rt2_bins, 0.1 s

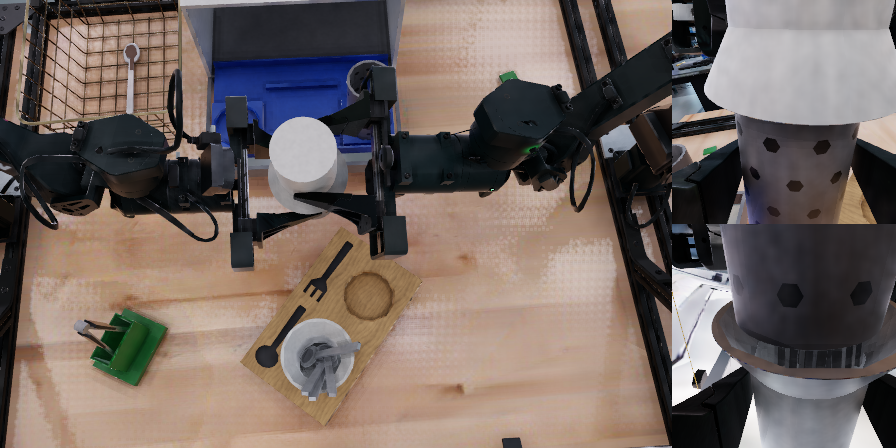R -77 2 297, -1 98 19, -98 2 -18, 58. L -61 3 215, 1 -99 -12, -99 1 -17, 58. Camera -312 -15 791, 33 -1 -94, -7 -100 -1

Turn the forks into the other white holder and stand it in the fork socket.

0 128 128 125 128 128 128 114 128 128 128 128 128 128 116
